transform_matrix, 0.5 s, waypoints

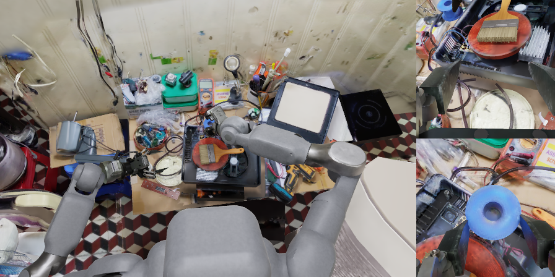R 603 -34 188, 51 22 -83, 55 -82 12, 52. L 433 164 229, 37 -79 -48, -93 -29 -25, 68. Camera 5 19 1322, 43 -3 -90, -5 -100 1
right matrix: 0.659 0.554 0.510 0.603 0.522 -0.824 0.220 -0.034 0.542 0.121 -0.832 0.188; gripper: 0.052
left matrix: -0.054 -0.926 0.374 0.433 -0.541 -0.287 -0.791 0.164 0.840 -0.245 -0.485 0.229; gripper: 0.068

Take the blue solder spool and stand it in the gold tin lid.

right matrix: 0.401 0.809 0.431 0.549 0.763 -0.555 0.331 -0.006 0.507 0.196 -0.839 0.209; gripper: 0.041
left matrix: -0.193 -0.968 0.161 0.474 -0.587 -0.018 -0.809 0.115 0.786 -0.251 -0.565 0.236
